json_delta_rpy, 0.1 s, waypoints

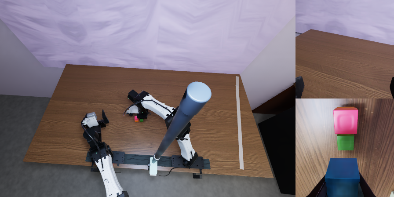R 271 52 95, -1 -1 -100, 100 1 -1, 24. L 223 336 206, 95 29 -11, 29 -95 7, 96. Camera -100 18 1009, 49 1 -87, 5 -100 2

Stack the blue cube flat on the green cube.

{"right": {"position": {"x": 3.2, "y": 7.5, "z": -29.5}, "rotation": {"roll": 0.2, "pitch": -0.5, "yaw": -0.3}, "grip": 0.00}, "left": {"position": {"x": 0.0, "y": 0.0, "z": -0.5}, "rotation": {"roll": 0.0, "pitch": -0.1, "yaw": 0.0}}}
